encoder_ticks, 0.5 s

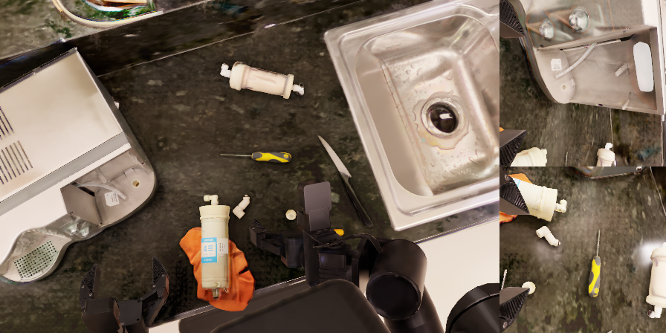R joints 32 -1 10 -145 -53 70 -49, 258 -69 111, 48 19 -86, -8 -96 -26, 85. L joints 58 11 5 -143 8 22 -3, 271 221 132, 81 -14 -57, -16 -99 2, 103. Camera 167 12 1148, 20 -6 -98, -29 -96 0
2407,2038,2162,395,1440,2849,1493,85,2709,2175,2101,424,2140,2300,2013,103

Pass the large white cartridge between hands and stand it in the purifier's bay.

2177,2040,2324,649,986,2620,1044,85,2709,2175,2101,424,2140,2300,2013,103
